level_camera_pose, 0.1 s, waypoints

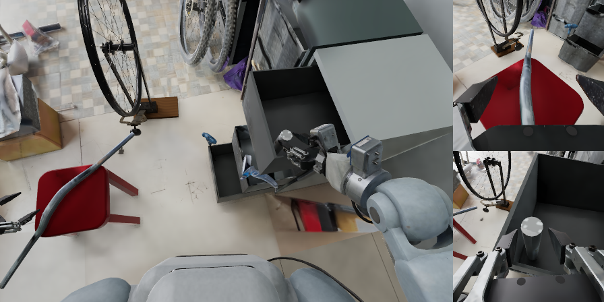R 197 537 229, -36 66 66, 88 0 48, 46. L -603 809 97, 53 49 70, 83 -13 -54, 101. Camera 1300, 6 94 34, 100 -6 0
R549634307464566566588500548046 L349702274553549570583487446101

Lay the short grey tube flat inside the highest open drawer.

R547639311464566566588500548044
